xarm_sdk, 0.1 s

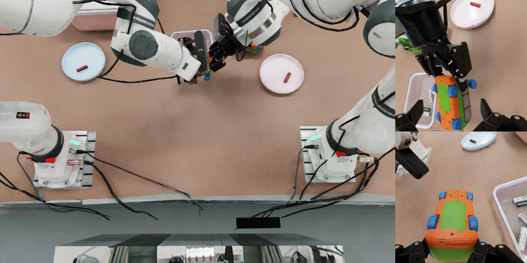R 296 -44 119, -21 70 -68, 94 -4 -33, 61. L 261 -12 193, 37 -36 -86, -93 -11 -36, 89. Camera -242 -14 1030, 28 0 -96, -2 -100 -1
right.set_servo_cartesian([296.3, -44.0, 119.2, -154.5, -40.7, 70.5])
right.set_gripper_position(582)
left.set_servo_cartesian([261.0, -12.2, 193.4, -157.4, -22.1, -92.0])
left.set_gripper_position(850)

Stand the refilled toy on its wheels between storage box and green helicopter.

right.set_servo_cartesian([316.4, -61.8, 160.1, -137.5, -33.4, 55.9])
right.set_gripper_position(202)
left.set_servo_cartesian([269.5, -10.1, 246.1, -135.9, -23.4, -94.5])
left.set_gripper_position(848)
